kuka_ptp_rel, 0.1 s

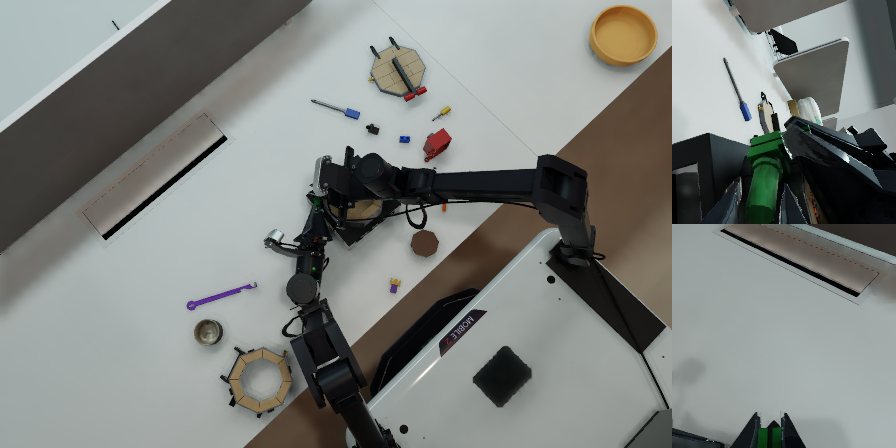R joints 34 115 79 9 -5 -4, 478 32 118, 67 56 -49, 64 -77 1, 14. L joints -19 123 46 78 30 -67, 445 62 92, 66 -75 -1, -27 -25 93, 24. Camera 204 200 1200, 17 -13 -98, -69 -73 -2

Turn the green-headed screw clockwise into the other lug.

R: GRIP(0.0)
L: PTP_REL {A1 -0.01, A2 -0.05, A3 -0.02, A4 -0.13, A5 0.00, A6 -9.55}
